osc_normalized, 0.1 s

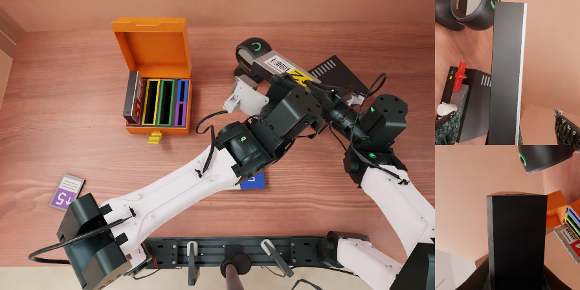R 375 -176 233, 78 61 -16, -41 29 -86, 27. L 350 -104 272, 84 -28 -46, 38 -30 87, 72. Camera 58 28 787, 31 1 -95, -1 -100 -2

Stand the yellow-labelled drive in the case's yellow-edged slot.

[0.000, 0.000, 0.000, 0.000, 0.000, 0.000, 1.00, 0.019, -0.012, -0.019, 0.000, 0.000, 0.000, -0.58]
